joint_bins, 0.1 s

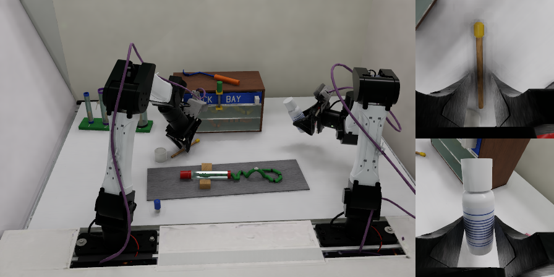R joints -13 114 43 68 -65 -17, 437 -251 99, 61 79 -4, 78 -58 24, 42. L joints -20 115 76 -22 13 22, 414 133 18, 36 -37 -86, -71 -71 1, 30. Camera -765 120 822, 83 -5 -55, -5 -100 0

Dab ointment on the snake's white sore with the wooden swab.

128 128 128 128 128 128 0 129 123 130 120 128 129 82
